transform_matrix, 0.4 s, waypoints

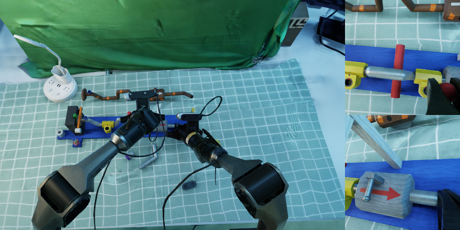R 416 -71 27, 66 36 -66, 14 -92 -36, 0. L 415 58 121, 45 13 -88, 9 -99 -10, 18. Camera 48 -27 902, 43 -3 -90, -3 -100 2
right matrix: 0.739 0.143 0.659 0.416 -0.145 -0.921 0.362 -0.071 0.658 -0.363 -0.659 0.027; gripper: 0.000
left matrix: 0.886 0.091 0.455 0.415 0.033 -0.990 0.134 0.058 0.462 -0.104 -0.881 0.121; gripper: 0.018

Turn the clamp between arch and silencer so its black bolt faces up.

right matrix: 0.733 0.164 0.660 0.415 -0.133 -0.917 0.375 -0.068 0.667 -0.363 -0.651 0.029
left matrix: 0.885 0.092 0.457 0.414 0.034 -0.991 0.132 0.058 0.465 -0.101 -0.880 0.119; gripper: 0.002
